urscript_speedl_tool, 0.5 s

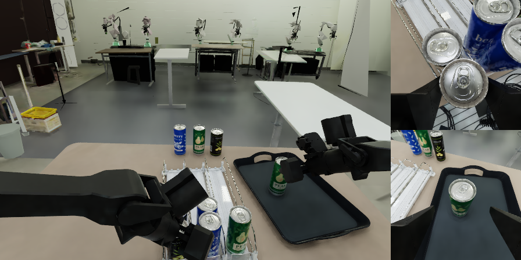R 311 409 537, -26 67 70, 94 0 35, 86. L -37 447 332, 20 85 48, 90 3 -44, 48. Camera 552, 1 47 88, 100 -2 0

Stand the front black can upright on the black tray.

speedl(in_tool([0.000, 0.000, 0.000, 0.00, 0.00, 0.00]), a=5) # right
rq_move(0) # right
speedl(in_tool([0.030, 0.000, -0.049, 0.00, 0.00, 0.00]), a=5) # left
rq_move(235) # left
